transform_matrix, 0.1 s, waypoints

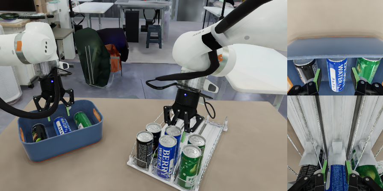R 413 -116 88, -37 21 -90, -51 -86 1, 36. L 539 323 71, -21 -12 -97, 50 -86 0, 66. Camera -153 9 562, 87 -1 -49, 0 -100 3
right matrix: 0.773 -0.514 -0.370 0.413 -0.469 -0.858 0.212 -0.116 -0.427 0.009 -0.904 0.088; gripper: 0.036
left matrix: 0.838 0.503 -0.212 0.539 0.489 -0.864 -0.119 0.323 -0.243 -0.004 -0.970 0.071; gripper: 0.066

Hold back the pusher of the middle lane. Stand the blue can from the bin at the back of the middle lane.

right matrix: 0.779 -0.511 -0.362 0.411 -0.466 -0.859 0.211 -0.115 -0.419 0.004 -0.908 0.084; gripper: 0.054
left matrix: 0.844 0.497 -0.202 0.538 0.483 -0.868 -0.118 0.321 -0.234 0.002 -0.972 0.043
